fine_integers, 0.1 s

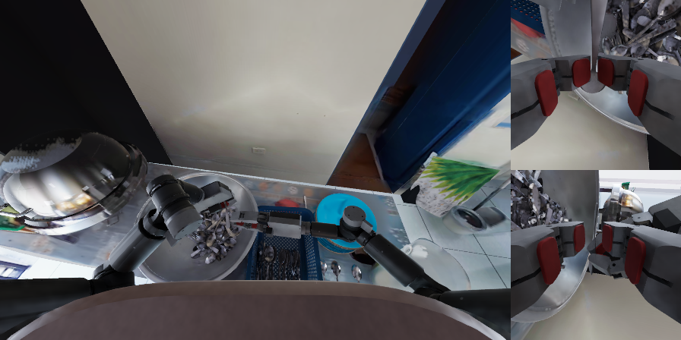R 369 87 219, 20 96 -18, 1 19 98, 32. L 446 129 204, 39 -17 -91, -26 92 -28, 8. Base. Head 0 50. Camera 78 0 888, 63 0 -77, 0 -100 0
36868,8717,21928,2032,22973,19029,3151,44641,12862,20385,-4415,27196,-3311,850,0,0,0,-2,8783

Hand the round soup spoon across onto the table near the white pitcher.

37028,9276,21884,2132,22985,19074,3111,44644,12878,20386,-4424,27200,-3294,744,0,-1,1,0,8780
